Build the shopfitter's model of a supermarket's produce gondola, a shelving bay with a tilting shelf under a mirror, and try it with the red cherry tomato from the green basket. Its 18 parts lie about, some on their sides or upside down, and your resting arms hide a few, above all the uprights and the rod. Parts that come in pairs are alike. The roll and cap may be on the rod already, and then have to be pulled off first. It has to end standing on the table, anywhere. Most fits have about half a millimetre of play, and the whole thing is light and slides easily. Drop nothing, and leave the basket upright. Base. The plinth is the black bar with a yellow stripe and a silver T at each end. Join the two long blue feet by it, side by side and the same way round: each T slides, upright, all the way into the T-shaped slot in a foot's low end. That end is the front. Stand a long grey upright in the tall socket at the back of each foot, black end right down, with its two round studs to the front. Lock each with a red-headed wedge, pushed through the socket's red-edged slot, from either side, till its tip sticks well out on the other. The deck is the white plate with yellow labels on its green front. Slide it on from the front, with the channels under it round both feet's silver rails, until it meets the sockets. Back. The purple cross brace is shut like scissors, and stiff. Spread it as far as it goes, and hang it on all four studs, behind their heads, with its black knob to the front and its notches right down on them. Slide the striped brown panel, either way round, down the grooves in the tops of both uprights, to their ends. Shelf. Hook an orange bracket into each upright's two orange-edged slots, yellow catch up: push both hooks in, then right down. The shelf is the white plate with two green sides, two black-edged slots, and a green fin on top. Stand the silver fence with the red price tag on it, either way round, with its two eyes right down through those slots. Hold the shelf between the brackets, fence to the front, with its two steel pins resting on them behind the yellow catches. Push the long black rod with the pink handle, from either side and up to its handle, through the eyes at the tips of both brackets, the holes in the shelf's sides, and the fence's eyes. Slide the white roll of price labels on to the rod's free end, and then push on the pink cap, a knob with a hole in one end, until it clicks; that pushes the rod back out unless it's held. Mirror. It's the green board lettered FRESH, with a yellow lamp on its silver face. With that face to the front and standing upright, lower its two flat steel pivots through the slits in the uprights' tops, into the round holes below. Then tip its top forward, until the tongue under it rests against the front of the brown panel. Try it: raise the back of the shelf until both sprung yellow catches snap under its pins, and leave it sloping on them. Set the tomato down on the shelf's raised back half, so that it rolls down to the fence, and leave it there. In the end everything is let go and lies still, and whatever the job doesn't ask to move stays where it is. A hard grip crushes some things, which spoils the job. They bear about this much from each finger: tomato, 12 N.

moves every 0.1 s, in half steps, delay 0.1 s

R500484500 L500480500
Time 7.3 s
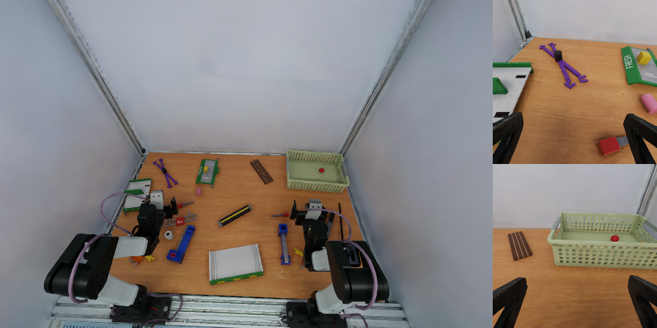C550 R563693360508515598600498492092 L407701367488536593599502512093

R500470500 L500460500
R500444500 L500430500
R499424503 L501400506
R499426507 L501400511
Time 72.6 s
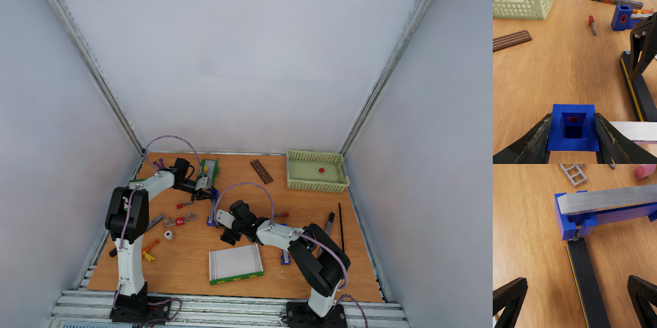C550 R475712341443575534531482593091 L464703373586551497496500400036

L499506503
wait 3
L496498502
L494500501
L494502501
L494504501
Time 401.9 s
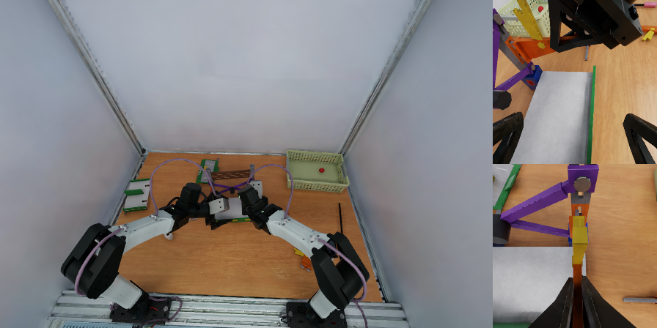C550 R506693362495571570600499507007 L482693349581552527521516404092

R504502500
R506504499
R506504499
R504504498
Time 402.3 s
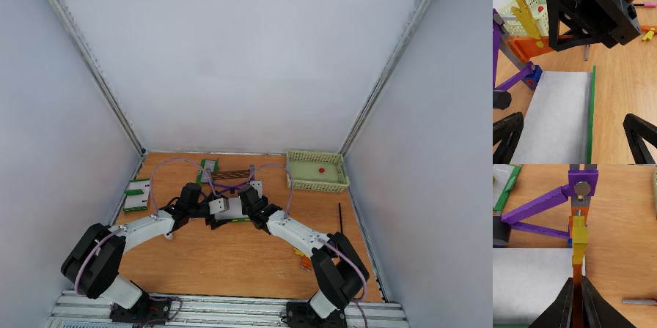C550 R506693362496570571600499507007 L482693349581552527521516404092

R504504498
R503506496
R503506496
R503506496
R503504496
R503506496
R503506496
R502506499498500501494
R503508501496500502494
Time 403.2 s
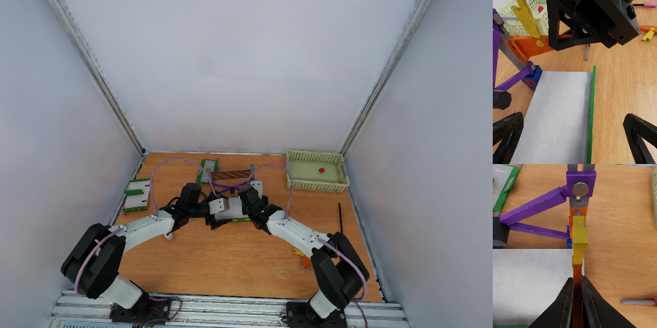C550 R507693362497570571600498507007 L482693349581552527521516404092

R500504504
R499504507
R495504507
R493504508
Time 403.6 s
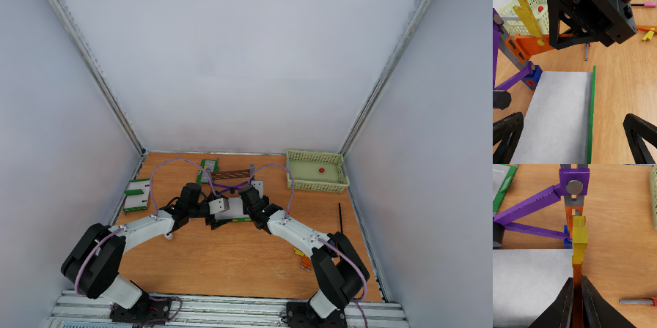C550 R508693363497570571600498506007 L482693349581552527521516404092

R493504508
R493504508
R491502509
R490500507
R490498507
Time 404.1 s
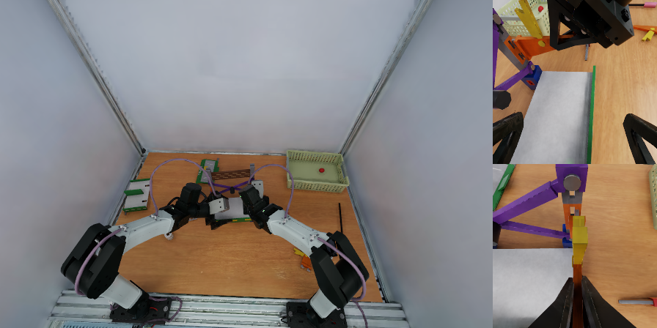C550 R508694363498571571600497506007 L482693349581552527521516404092

R488492507
R489488506
R489486506
R493488504
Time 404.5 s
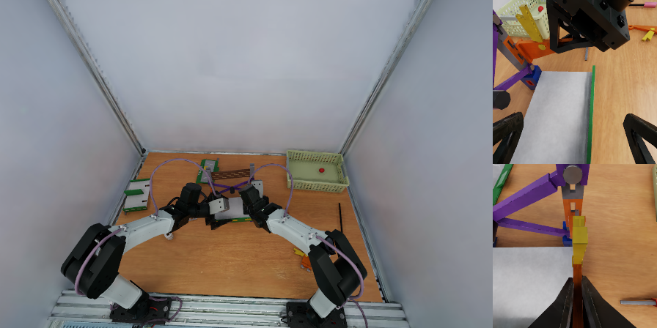C550 R508695363497572570600498506007 L482693349581552527521516404092

R496490505
R497494504
R499496503
R499496503
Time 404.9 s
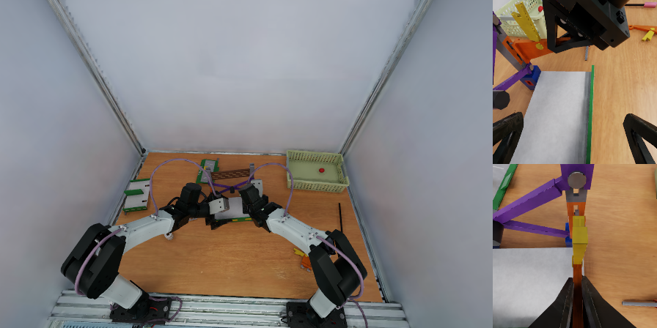C550 R507694364496572570600499507007 L482693349581552527521516404092

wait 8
R500498504
R499498507
R499498507
R502504504
R503504501
R502504499
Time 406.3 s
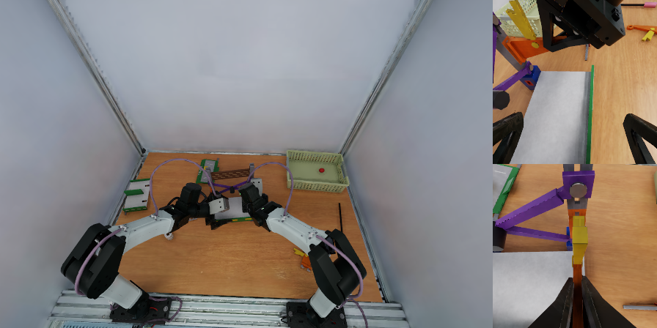C550 R507693365496571571600499507007 L482693349581552527521516404092

R502504499
R502504499
R502504499
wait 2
R502504499
R502504499
R502504499
R501504497
R503504496
R501502502497498499494
R500502509497494499494
R500502509497494499494
R498502505497496499494
R498500501
hold
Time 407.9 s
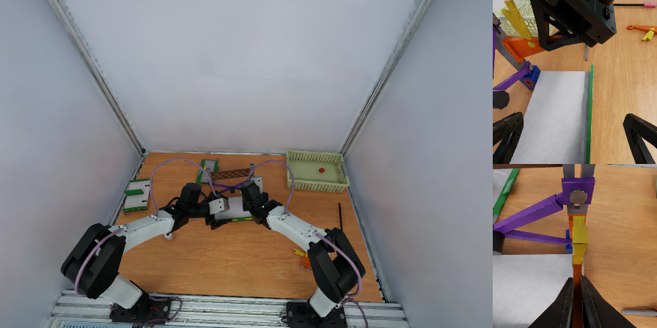C550 R507693366495571570600499508007 L482693349581552527521516404092

R498500501
hold
R499502498
R498502496
R498502496
hold
R498502496
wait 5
R500502500
R500500504498498501493
R500504504
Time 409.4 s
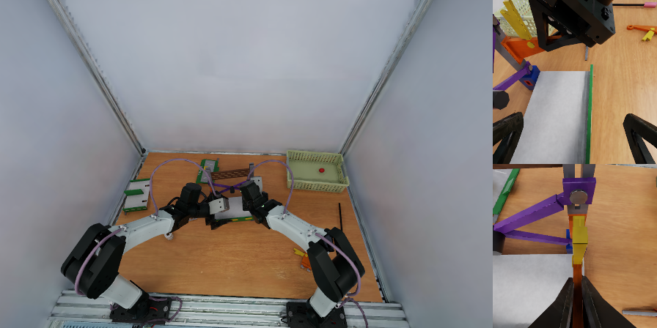C550 R507693367495571570600499508007 L482693349581552527521516404092

R499508503
R499514503
R499516503
R499518503
R498518501
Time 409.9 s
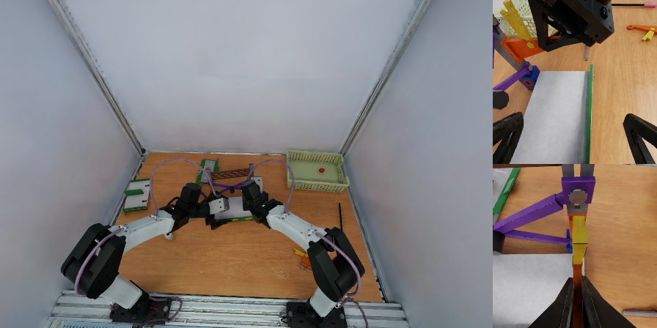C550 R507694367494572570600499509007 L482693349581552527521516404092

R498518501
R500518500
R500516500
R500514500
R500514500
R500514500
R500514500
R500514500
R500514500
R501512497
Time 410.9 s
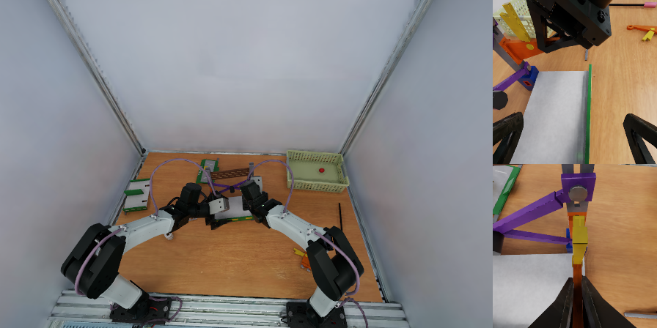C550 R507694367494571570600500509007 L482693349581552527521516404092

R503512496
R502510495
R502508495
R502506495
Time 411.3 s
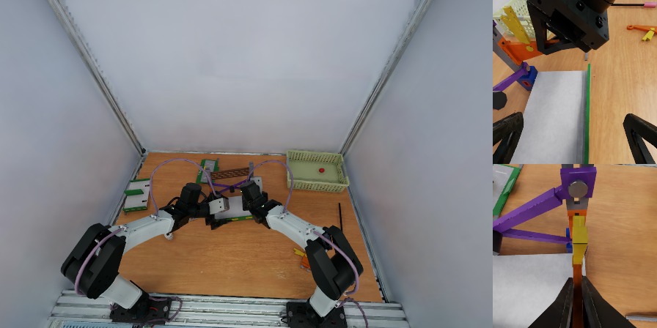C550 R506695368494571570600500509007 L482693349581552527521516404092

R503506496
R503506496
R503504496
R502504495
R502504495
R503504496
R504504495
R503504496
R503504496
R503504496
R501502502496496497493
R500498509499494498493
R499500507
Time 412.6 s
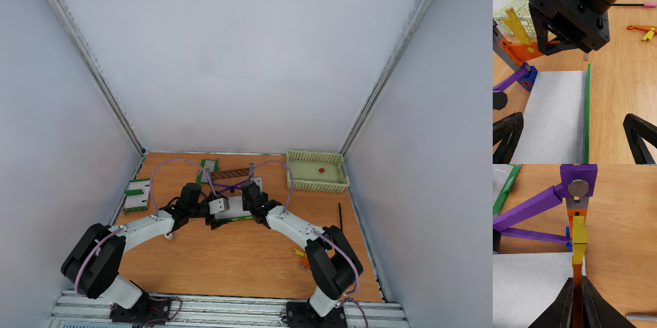C550 R507695368493571570600500510007 L482693349581552527521516404092

R499500507
R498502505
R498504505
R502504504
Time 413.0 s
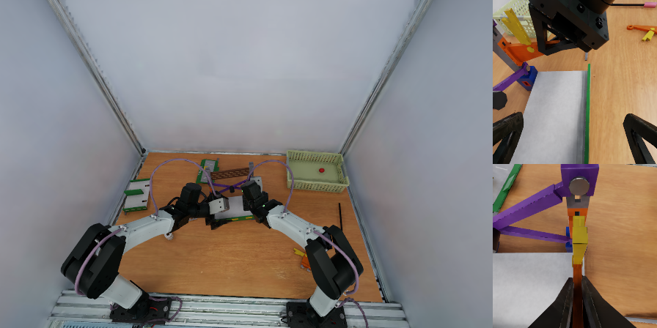C550 R507695368493571570599499512007 L482693349581552527521516404092

R503506501
R500506500
R498506501
R497506504
R497506506
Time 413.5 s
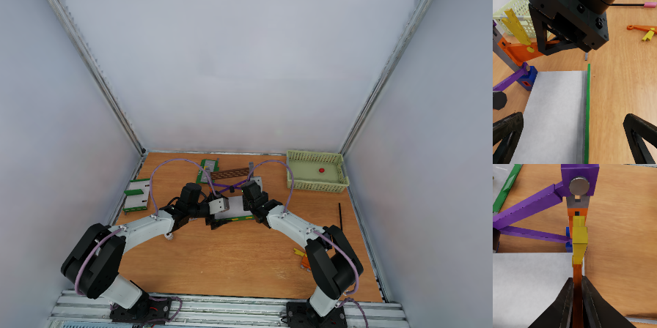C550 R507695368493571570599499512007 L482693349581552527521516404092

R499506507
R501506506
R502506504
R503506501
R502504504
R500500504
R498500505
R500500504
R500500504
R498500505
R500500504
R500500504
R498500505
R498500505
R498500505
R500500504
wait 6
R500500500500500500524
R500500500500500500524
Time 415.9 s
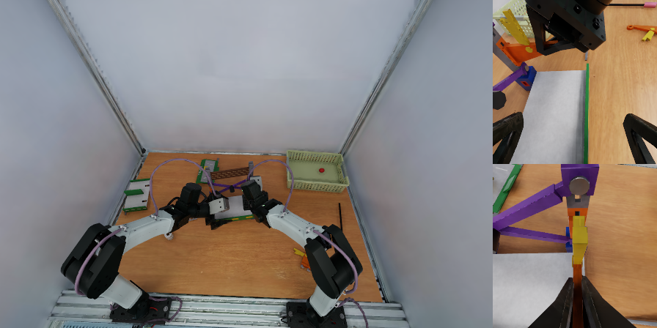C550 R507695368492571570599499512008 L482693349581552527521516404092

R500500500500500500521
R500486500
R498478501
R498478501
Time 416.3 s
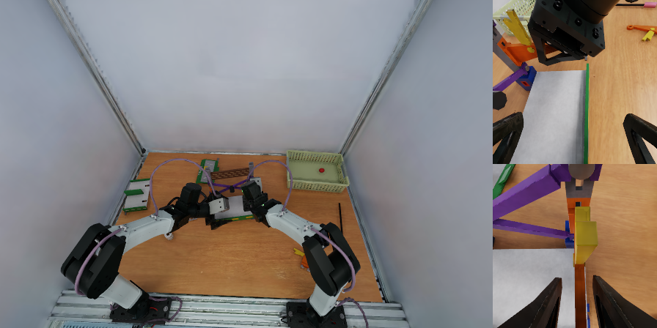C550 R507698368493573568599499512029 L482693349581552527521516404092

R498480501
R499480503
R501480502
R501484502
R501492502
hold
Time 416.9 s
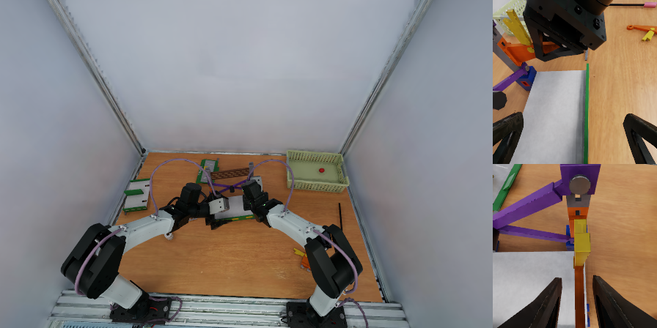C550 R507696368492572569599500512029 L482693349581552527521516404092

R504502503
hold
hold
R501502502500500500482
R503502501500500500482
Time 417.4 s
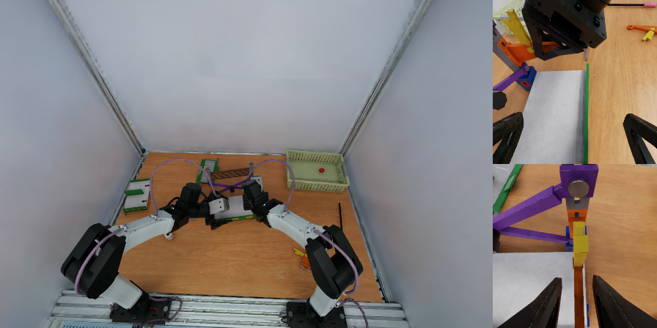C550 R507695368492572569599499512027 L482693349581552527521516404092

R502502499500500500476
R500502500500500500487
R499502498500500500494
R500502500500500500494
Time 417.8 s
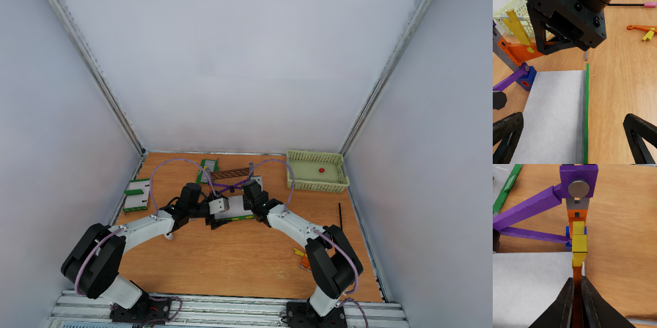C550 R507695368492572569599499512007 L482693349581552527521516404092

R500502500500500500494
R491504491499498507494
R479506482500494516494
R470510473499490523494
R461512466497488529493
R451514460496486534494
R440516455494482540493
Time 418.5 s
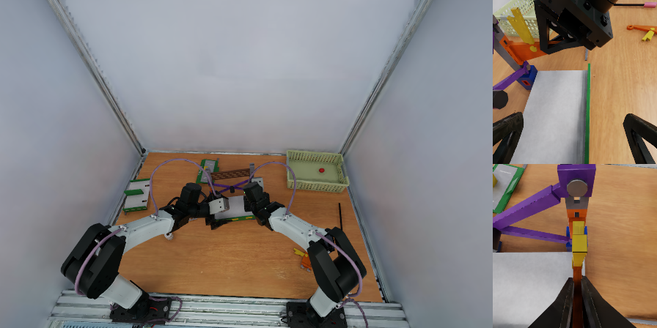C550 R507695367490569572599502512007 L482693349581552527521516404092

R430520449492480545494
R418524444488476550494
R408528438485474553494
R398532432482470555494
